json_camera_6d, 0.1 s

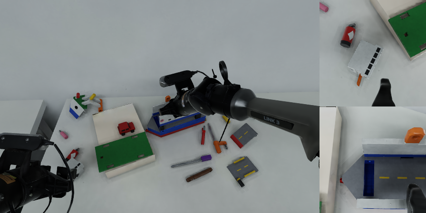R 54 3 630, -21 12 97, 93 -28 23, 18. L -221 145 433, 10 9 99, 99 7 -11, 55. Camera 585, -3 -68 -73
{"right": {"position": [0.054, 0.003, 0.630], "rotation": [-0.304, -0.951, 0.057, 0.930, -0.284, 0.233], "gripper": 0.018}, "left": {"position": [-0.221, 0.145, 0.433], "rotation": [0.079, -0.994, 0.080, 0.992, 0.070, -0.107], "gripper": 0.055}}

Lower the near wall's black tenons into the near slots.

{"right": {"position": [0.054, 0.009, 0.637], "rotation": [-0.304, -0.951, 0.057, 0.930, -0.283, 0.232], "gripper": 0.000}, "left": {"position": [-0.221, 0.145, 0.433], "rotation": [0.080, -0.994, 0.080, 0.992, 0.071, -0.107], "gripper": 0.056}}
